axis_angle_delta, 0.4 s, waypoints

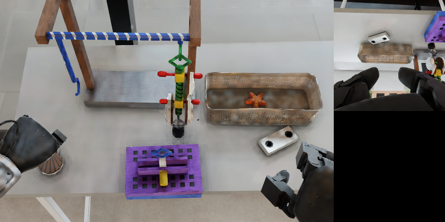R 237 -168 183, 70 7 -71, -10 100 0, 28, tips -20 81 124, -19 116 116, -53 60 57. L 313 290 52, 35 34 -87, 69 -73 -1, 39, tips 4 58 128, 3 105 132, 42 40 58. Camera -3 -1 702, 55 5 -83, 6 -100 -2

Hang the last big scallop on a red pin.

right position: 0.0 0.0 0.0; gripper: 3.4; middle: 0.0 0.0 0.0
left position: 0.0 -2.0 -3.7; rotation: -0.23 -0.86 -0.46 0.3; gripper: 6.6; thumb: 0.2 -1.0 0.1; index: 0.3 1.1 0.1
